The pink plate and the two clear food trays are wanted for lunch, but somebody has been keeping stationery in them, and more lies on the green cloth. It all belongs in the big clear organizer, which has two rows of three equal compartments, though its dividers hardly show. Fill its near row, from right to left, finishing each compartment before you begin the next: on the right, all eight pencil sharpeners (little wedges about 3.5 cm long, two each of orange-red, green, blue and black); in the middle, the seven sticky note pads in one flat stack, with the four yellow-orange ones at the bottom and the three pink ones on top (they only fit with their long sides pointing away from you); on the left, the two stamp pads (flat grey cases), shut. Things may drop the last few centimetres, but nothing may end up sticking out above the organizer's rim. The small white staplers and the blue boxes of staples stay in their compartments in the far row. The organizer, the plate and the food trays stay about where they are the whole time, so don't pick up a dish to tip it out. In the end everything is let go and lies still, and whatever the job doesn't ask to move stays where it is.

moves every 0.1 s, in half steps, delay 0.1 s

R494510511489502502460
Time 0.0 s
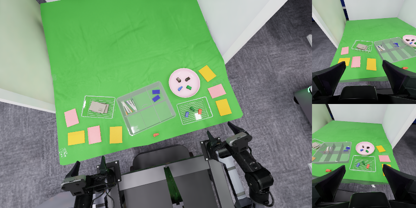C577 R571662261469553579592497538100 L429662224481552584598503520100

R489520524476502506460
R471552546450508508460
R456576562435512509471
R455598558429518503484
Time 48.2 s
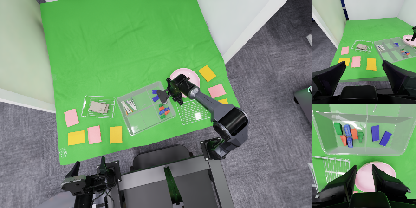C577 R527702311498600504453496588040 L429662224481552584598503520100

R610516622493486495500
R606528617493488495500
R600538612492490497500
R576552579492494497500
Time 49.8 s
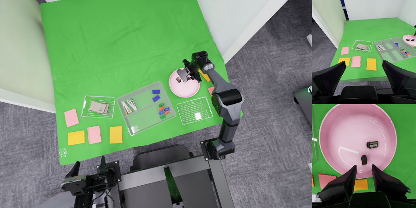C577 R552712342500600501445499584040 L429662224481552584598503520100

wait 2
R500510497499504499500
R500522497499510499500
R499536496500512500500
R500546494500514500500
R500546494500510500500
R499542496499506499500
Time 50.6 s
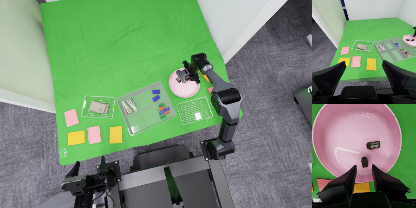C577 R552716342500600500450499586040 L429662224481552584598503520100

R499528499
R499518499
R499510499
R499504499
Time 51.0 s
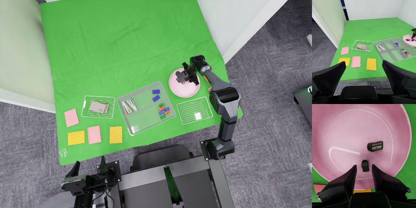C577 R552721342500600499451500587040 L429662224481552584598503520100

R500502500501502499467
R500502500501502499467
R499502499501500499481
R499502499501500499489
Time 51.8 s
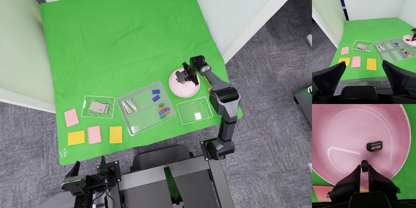C577 R552721342500600500452500588019 L429662224481552584598503520100

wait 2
R500480494
R499460493
R486422470
R474390448
R451392406497502500490
R437410376497504500490
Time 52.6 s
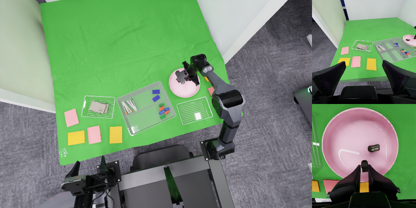C577 R549710337499600501452498588019 L429662224481552584598503520100

R425446354496508498490
R421468347496508498490
R418484350500510500490
R417490354501510501490
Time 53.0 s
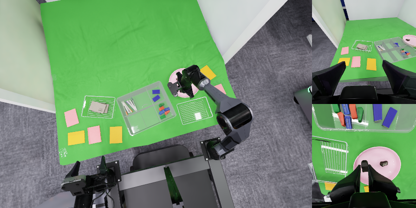C577 R537701313501600498454502589019 L429662224481552584598503520100

R419492359503510503490
R421492364503508503490
R438510397503506503490
R452530427504506502490
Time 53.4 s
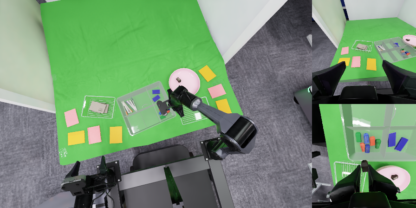C577 R524701288501600498457502590019 L429662224481552584598503520100

R474552466
R486566491
R494560503
R496546504
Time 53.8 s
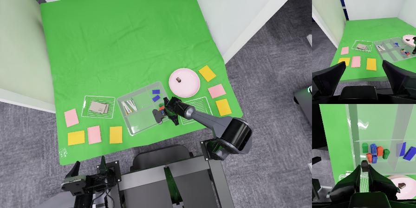C577 R520710281501600499459501591019 L429662224481552584598503520100

R496524504
R497510506
R497502506500500500514
R498500504500500500512
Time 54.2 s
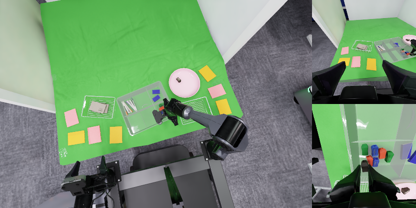C577 R520714281500600500459500591020 L429662224481552584598503520100

R497500503500500500509
R497500503
hold
R497498503
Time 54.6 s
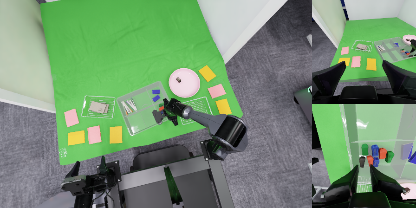C577 R520714281501600499459501591030 L429662224481552584598503520100

R497498503
R497498503
R497498503
R497498503
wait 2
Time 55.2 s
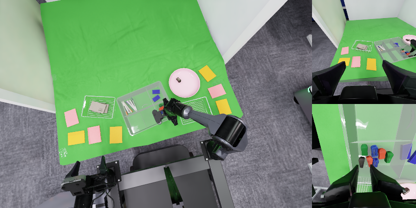C577 R520714281500600500459500591030 L429662224481552584598503520100

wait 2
R503482500
R501462501
R509444524500508500500
R519430547500518500500
R533444589501546501510
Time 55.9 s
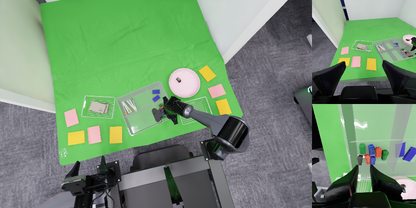C577 R520709284500600500462500592030 L429662224481552584598503520100

R545460619500568503510
R550478639500594503506
R552492645497608503500
R554500644497612503500
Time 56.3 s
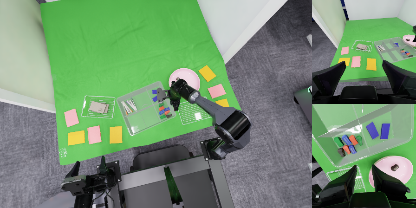C577 R526703305499600503499497600040 L429662224481552584598503520100

R554502644497612503500
R550514636497598503500
R547524631497586503500
R533540592496558501500
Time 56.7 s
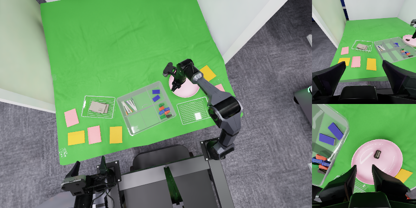C577 R533705330499600504556498583040 L429662224481552584598503520100

R522548556494534500500
R509534522494516500500
R503514506496506498500
hold
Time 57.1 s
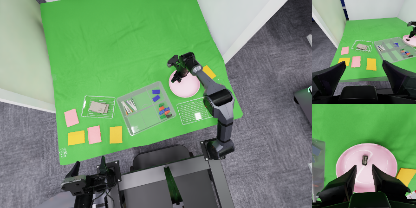C577 R537712341500600502572499570040 L429662224481552584598503520100

R497494497
R499496496
R499496496
R499496496
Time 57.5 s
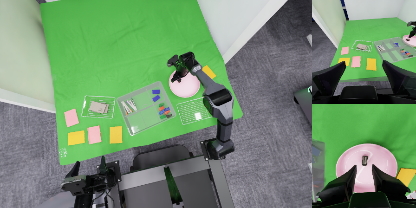C577 R537712341500600501572499569040 L429662224481552584598503520100

R499498496
R499498499
hold
R500508500501508501500
R501520501500518503500
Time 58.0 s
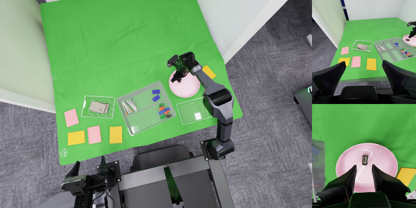C577 R537712341500600501573499569040 L429662224481552584598503520100

R501534501500526503500
R501546501501528501500
R500550503501520501500
R500546503501510501500
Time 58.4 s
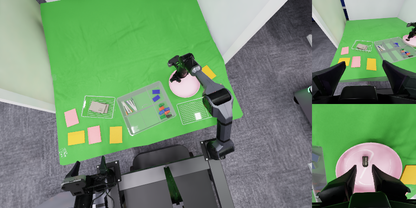C577 R537715340500600501580499559040 L429662224481552584598503520100

R500532503
R500522503
R500516503
R501514501
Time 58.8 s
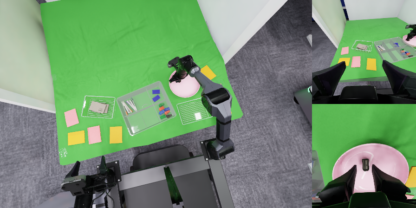C577 R537719341500600501582499557040 L429662224481552584598503520100

R501512501500500500467
R501512501500500500467
R501510501500500500481
R501510501500500500490
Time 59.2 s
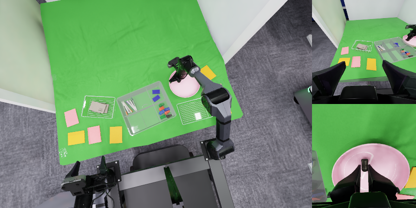C577 R537720341500600501582499557018 L429662224481552584598503520100

R501508501500500500490
R501508501500500500490
R501508501
R501508501
R501508501
R500506500
R500508500
R500506500
R500506500
R500508500
R500508500
R500486497
R500464497501498501490
R491426476501486501490
R481386455503476500490
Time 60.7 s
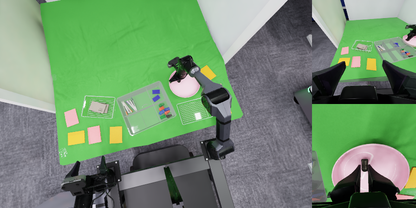C577 R537719341500600502582499558018 L429662224481552584598503520100

R458378416503440500490
R440392384500408497490
R433430369497384494490
R435458367496374493490
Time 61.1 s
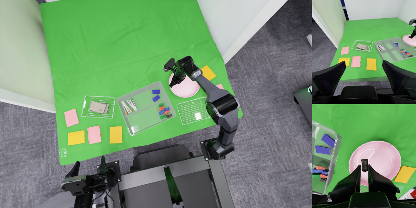C577 R531704330498600504559498581018 L429662224481552584598503520100

R437474367497372494490
R436480369499370496490
R435482380501390499490
R439482390501408501490
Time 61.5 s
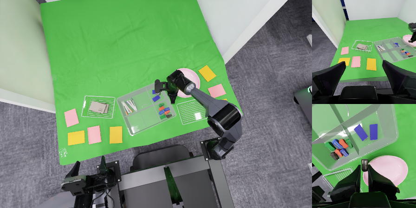C577 R521702308501600500492500600018 L429662224481552584598503520100

R458510425501444501490
R474536454500468503490
R488556478500486503490
R493566490500494500490
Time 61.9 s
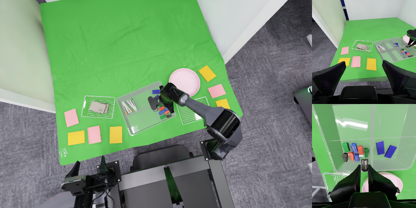C577 R514707297500600500461500592018 L429662224481552584598503520100

R496552493
R497534494
R499512496
R500508494
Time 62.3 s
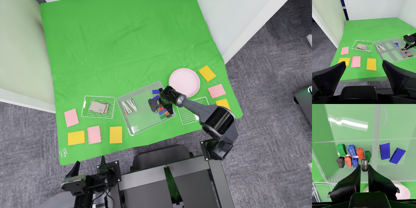C577 R514715297499600501460499592018 L429662224481552584598503520100

R503508492499498499514
R503508492497498497513
R503508492497498497510
R500494494
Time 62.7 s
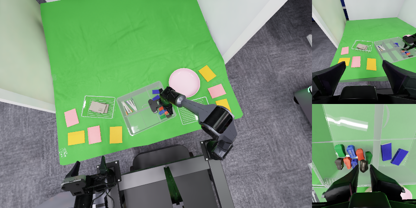C577 R514717296500600500460500592029 L429662224481552584598503520100

R499488496
R499490499
R500490500
R500490500
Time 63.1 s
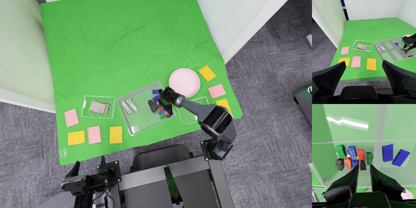C577 R514717296500600500459500591030 L429662224481552584598503520100

R500492500
hold
hold
hold
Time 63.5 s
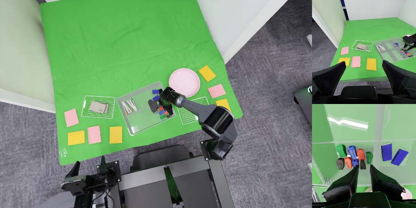C577 R514716296500600500459500591030 L429662224481552584598503520100

hold
hold
R499480501
R499460501
R511436500500504500500
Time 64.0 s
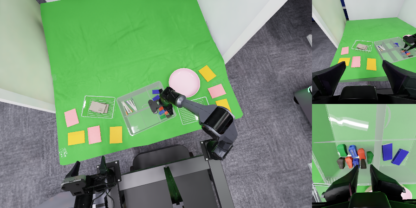C577 R514715296500600500459500591030 L429662224481552584598503520100

R523422501500508500500
R568440500500524500540
R606462500499542501540
R644490500497564500540
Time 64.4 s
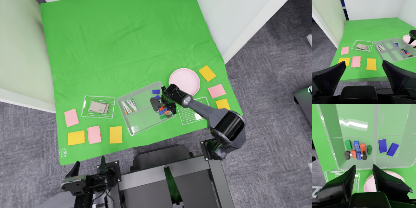C577 R519704295500600501464499593054 L429662224481552584598503520100

R660504499497580500532
R663508499499594501519
R660508502503602503506
R660508502503606503500
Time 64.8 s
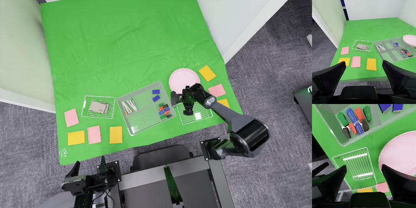C577 R546702295501600498507502600094 L429662224481552584598503520100

R660508502503610503500
R661510504501608501500
R663512502503606500500
R661520501503600500500
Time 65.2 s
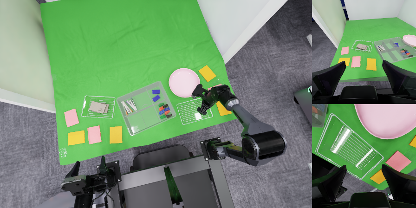C577 R573703295501600498562501579094 L429662224481552584598503520100

R660528499504592502500
R650546500504576502500
R640566501501564501500
R596576501501542501500
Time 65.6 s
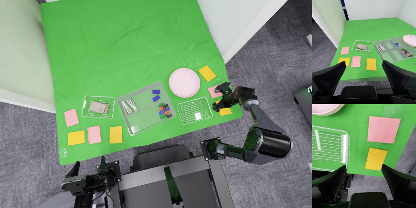C577 R599707295501600499592500540094 L429662224481552584598503520100

R562576505503524500500
R529550508503510500500
R510530505
R504516499
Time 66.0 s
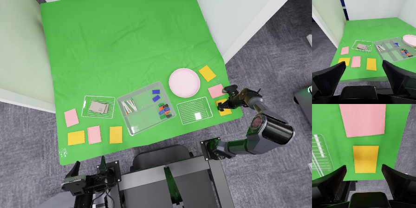C577 R609716295500600499596500527094 L429662224481552584598503520100

R501512499
R501510499
R501510499
R501508499
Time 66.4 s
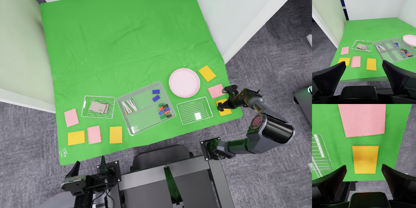C577 R609717295500600499596500527094 L429662224481552584598503520100

R500506497
hold
hold
hold
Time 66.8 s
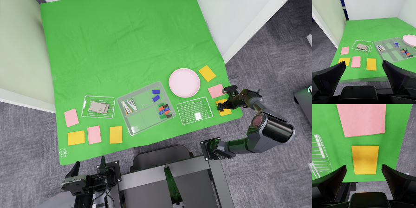C577 R609718295500600499597500526094 L429662224481552584598503520100

hold
R500506500
R500512500501502499500
R500510500
R500512500
R500514500
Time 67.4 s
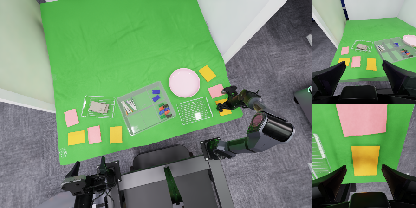C577 R609719295500600500597500526094 L429662224481552584598503520100

R500510500
R503512500
R501514501
R501510501
